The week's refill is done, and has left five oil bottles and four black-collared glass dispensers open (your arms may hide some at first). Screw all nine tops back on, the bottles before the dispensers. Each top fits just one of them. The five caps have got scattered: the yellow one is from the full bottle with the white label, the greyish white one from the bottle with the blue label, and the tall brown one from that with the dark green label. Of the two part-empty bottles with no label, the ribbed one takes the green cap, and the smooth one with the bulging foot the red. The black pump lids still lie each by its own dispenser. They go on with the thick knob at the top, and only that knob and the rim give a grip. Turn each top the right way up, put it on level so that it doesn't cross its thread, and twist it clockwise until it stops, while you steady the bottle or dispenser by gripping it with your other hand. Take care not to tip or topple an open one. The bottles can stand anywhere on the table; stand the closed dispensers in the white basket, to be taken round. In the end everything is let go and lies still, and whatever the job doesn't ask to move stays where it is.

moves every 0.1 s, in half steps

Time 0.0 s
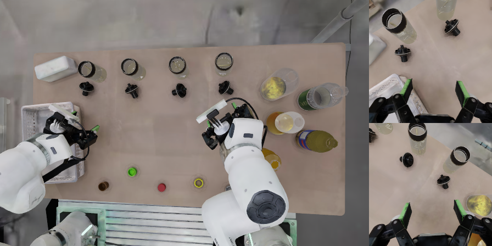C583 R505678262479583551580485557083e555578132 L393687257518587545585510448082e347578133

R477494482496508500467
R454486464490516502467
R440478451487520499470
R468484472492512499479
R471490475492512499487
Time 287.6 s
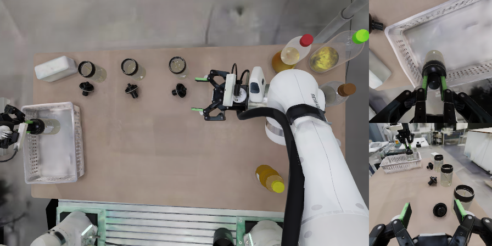C583 R482680277404526512513501599083e549586176 L340682250500600500472500404022e340578135

R512534544500520500500
R512538548500520500500
R512544548502520501500
R506532533502512501500
R504518526500510500500
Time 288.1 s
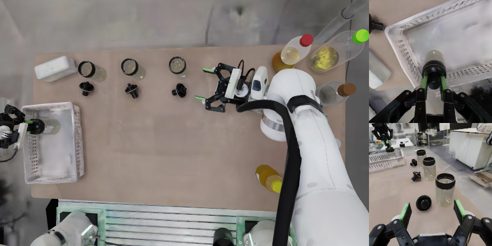C583 R486688287407525527528500596083e548590182 L340682250500600500472500404022e340578135

R503514525500510500500
R504522526500510500500
R502522520500508500500
R503514519500506500500
R500510515502504501500
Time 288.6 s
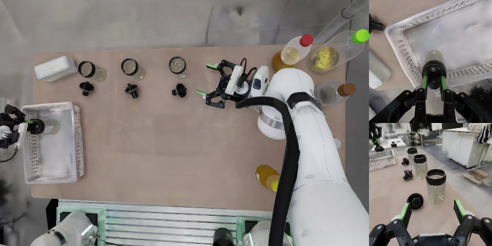C583 R487692292410526534535500594083e548591184 L340682250500600500472500404022e340578135

R499510513499504502500
R501512513499506502500
R501510513
R499508513500504500500
R499506508
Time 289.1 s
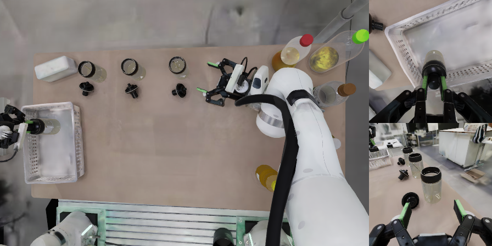C583 R488695294411525537539501592083e547593186 L340682250500600500472500404022e340578135

R498502504
hold
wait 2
R472506514
R446512525502498501500
R431518530
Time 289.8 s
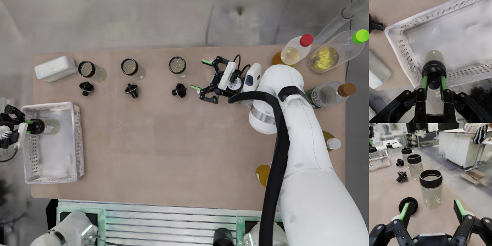C583 R483695296411525537538501592083e546594188 L340682250500600500472500404022e340578135

R441514527
R454502526
R455498525
R451504523
R463504517
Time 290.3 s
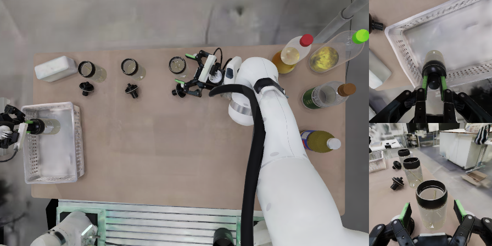C583 R468697303410525537538500592083e540599193 L340682250500600500472500404022e340578135

R475502513
R492500508
R498500504
R500502500500500500460 L500500500499500502525
R500500500500500500460 L499500502499500502525
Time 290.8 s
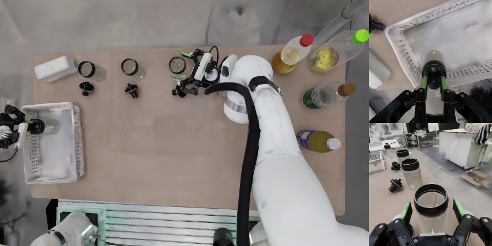C583 R466697304410525537538500592076e539600194 L340682250500600500472500404026e340578135

R500500500500500500460 L500470500499500502525
R500500500500500500460 L499440502500500500518
R500500500500500500460 L499444497499500502510
R500478500500500500460 L527476503499496497500
R500458500500500500460 L559504514498494495500
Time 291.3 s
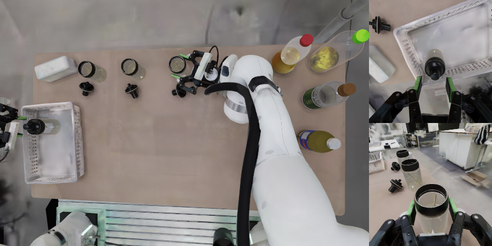C583 R466695304411525537539500592063e539600193 L344674251501600500474500403048e340578133

R500448500 L568500520499494493500
R499452497 L560500518499494493500
R499460497 L558506516499492491500
R501456498 L570514518499492491500
R501466498 L548510516500496496500
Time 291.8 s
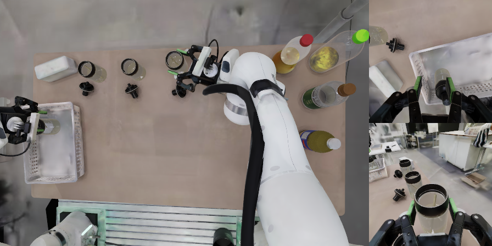C583 R466684304411525537539500592063e541595188 L360676255507600500480501402048e343578139

R500468494 L544508514498496495500
R499466491498498499490 L553506513499494493500
R499452491 L575512518499492491500
R500466494 L550512516500494496500
R496482474500494500490 L541508515500496496500
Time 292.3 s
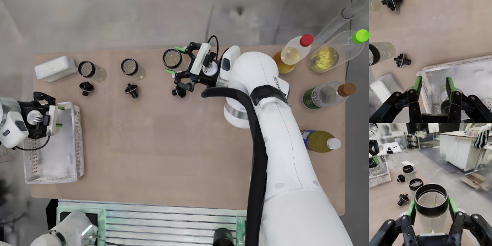C583 R466676302410525536538500593063e541591183 L373679259513599500485502401048e346578145

R492490456500488500490 L552506515499494493500
R493478445500486500490 L577514519499492491500
R498480464500492500490 L550512514500496496500
R496492462500492500490 L544508514500496496500
R492500451500488500490 L552506515499492493500
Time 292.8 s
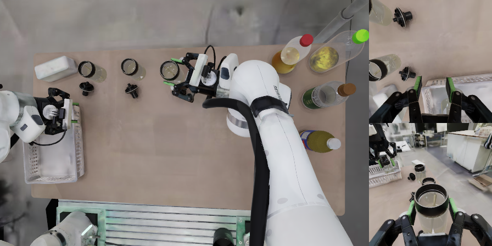C583 R464674292407525528529500596063e543588178 L387681262518598501491502400048e349578150

R489496437500486500490 L574514520499492491500
R495490459499490502490 L550512516500496494500
R495494461499490502490 L544506514500496494500
R492498451500488500490 L555506514499494493500
R491498438500486500490 L577514519499492491500
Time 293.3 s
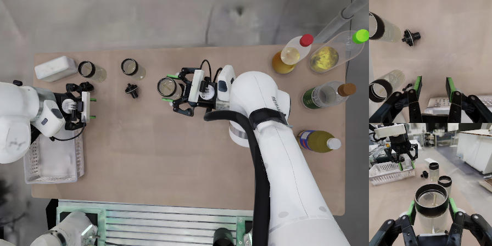C583 R462674279405525518519501598063e544586174 L402684266525597502497503400048e354580156

R495492459502492501490 L552512515500496496500
R495494461500492500490 L542508513500496494500
R493498454500488500490 L552506515499494493500
R490496435500484500490 L576514521499492491500
R495494459500492500490 L552512515500496496500
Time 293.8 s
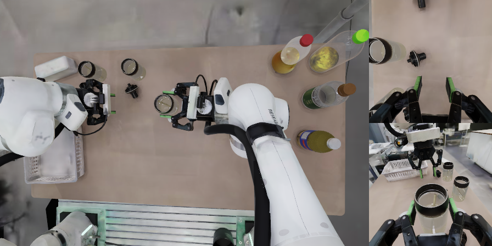C583 R460674268404525510510500599063e545584169 L415687269529596503502502400048e359582162

R495496461500492500490 L546506515500496494500
R492496451500488500490 L553506513499494493500
R489496437499486502490 L577514519499492491500
R497494460499492502490 L552514515500496496500
R496498464502492501490 L543508516500496494500
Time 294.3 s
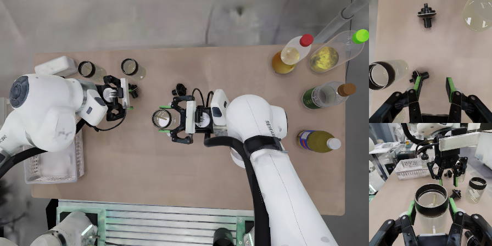C583 R458674257403525502502501600063e546582165 L429691273534594505507502400048e364585168

R494504458502490501490 L552504515499494491500
R490506446500488500490 L577514519498492490500
R495502465500492500490 L553514513498496495500
R498504488 L546508515500496496500
R502512501 L554504516501494492500
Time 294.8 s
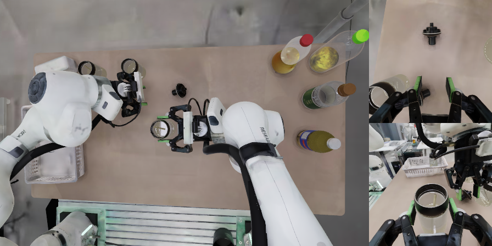C583 R456676249403525496496500600063e546582163 L442693277540592506513501401048e369589173

R503520499 L573512517499494491500
R500512500 L552514515499496493500
R500502500 L535504515500496496500
R500498500 L533500509500496496500
R500500500 L540506508500496496500
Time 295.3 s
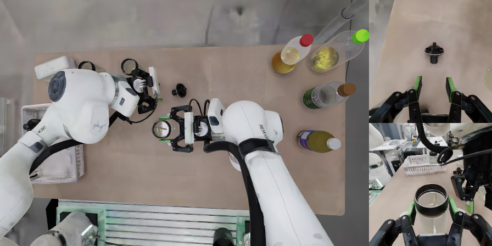C583 R457679248403526496495500600063e545582165 L454695280544589508518500402048e374593177

R500500500 L533508509
R499500502 L523502507500498496500
L520500504
R499498502 L518502503
R499498502 L517504505501498498500
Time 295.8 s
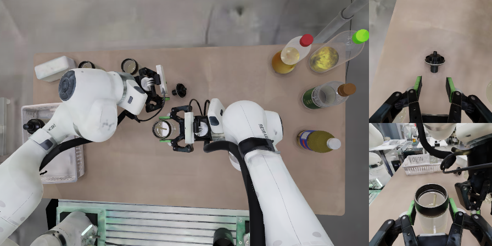C583 R457680248403526496495500600063e545582165 L459697281546589509519500402048e376595180

R499498502 L517500505
R500500500 L518502503
L512500503
L507500503
hold
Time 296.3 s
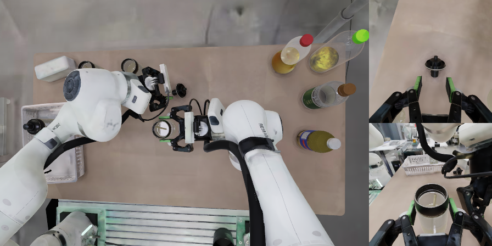C583 R457680249403525495495500600063e545583166 L462697282546588510520500402048e378597181

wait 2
L509528499499502497500
L516558498497504497500
L517562501
L515540506
L514522504
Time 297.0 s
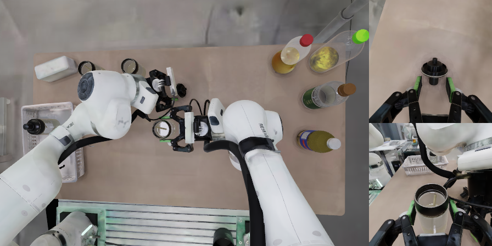C583 R457680248403525495495500600063e545583166 L464708282547588508519499402048e381601185

L510520502
L509520504
L506504502
hold
L503498499501500498460
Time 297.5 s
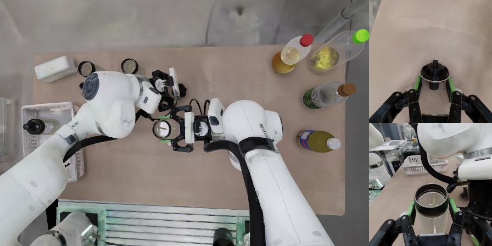C583 R457680248403525495495500600063e545583166 L466711282547588508519499402047e382603186

L503498499501500498460
L500500500500500500460
L498500499500500500464
L498500499500500500472
L498500499500500500472
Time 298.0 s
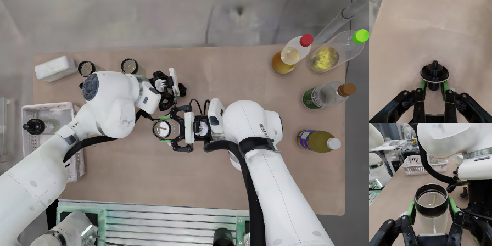C583 R457680248403525495495500600063e545583166 L466711282548587508519499402028e382602186

L501500498500500500472
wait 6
L499474502
L499450502
L498432499
L499436497
L501468498477462497490
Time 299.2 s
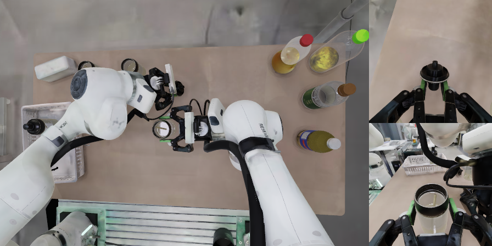C583 R457680248403525495495500600063e545583166 L466698282548587508525496403028e379598182

L502492501457424493490
L502506501453414493490
L506502500454414492490
L504498502454412492490
L501498503454412492490
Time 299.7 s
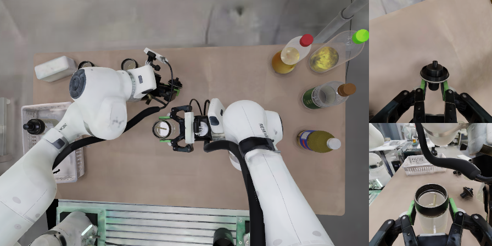C583 R457680248403525495495500600063e545582166 L465698282548587509582459460028e382598180

L502500501454412492490
L503500499454412492490
L502500501454414492490
L504500500454414492490
L503476488457454493490
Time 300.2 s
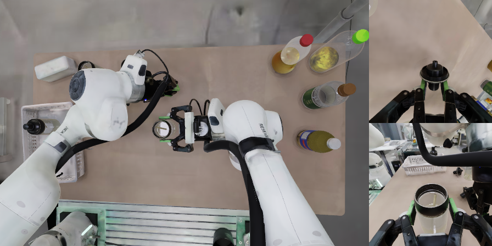C583 R457680248403525495495500600063e545582166 L465699281547588509577454545028e384598179

L501450477464496494490
L495428476463510491490
L492432477464508492490
L502442470465508490490
L504442474465510490490
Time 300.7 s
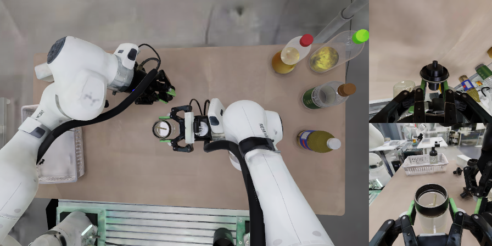C583 R457680248403525495495500600063e545582166 L464683274554582479576464554028e380599183

L497440477465510490490
L498438478465510490490
L502438475465508490490
L500438474464510492490
L499436476464510492490
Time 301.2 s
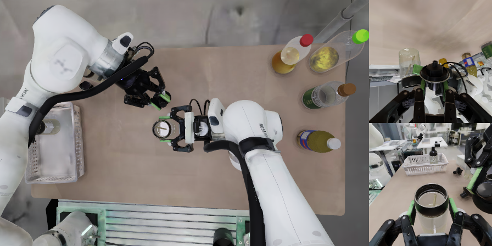C583 R457680248403525495495500600063e545582166 L463667267557566451578476558028e377606192

L499438476465510490490
L498446473465508490490
L497452471465508490490
L497460471465510490490
L497466471465510490490
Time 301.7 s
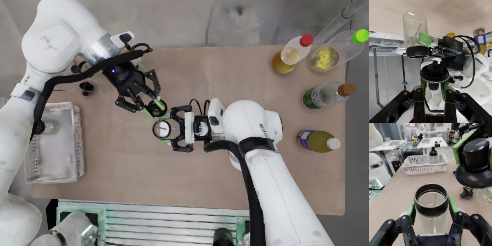C583 R457680248403525495495500600063e545582166 L462655259558542430580487558028e375615201

L497476471465510490490
L498480469467510491490
L496484468467510491490
L496488468465510490490
L495498470467508491490
